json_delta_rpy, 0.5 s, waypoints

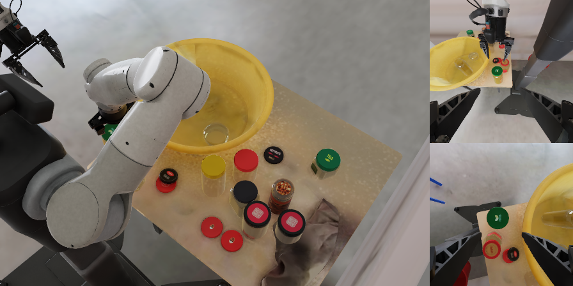R 275 83 212, 6 23 -97, 98 -20 1, 81. L 245 287 324, 2 -67 -74, -100 -3 0, 81. Camera -98 -571 1248, 41 32 -85, 62 -79 0

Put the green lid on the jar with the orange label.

{"done": true}
